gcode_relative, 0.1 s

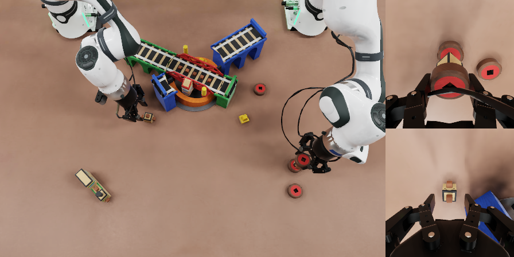R 443 -187 65, 6 25 -97, -98 21 0, 58. L 639 391 92, 8 -20 -98, 95 31 1, 52. Camera 859 22 1059, -33 -1 -94, 0 100 -1

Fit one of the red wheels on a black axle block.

T1 G91 G1 X0.0 Y0.0 Z0.0 A0.0 B0.0 C0.0 S57.9
T2 G91 G1 X0.1 Y0.3 Z0.0 A0.0 B0.0 C0.0 S11.4
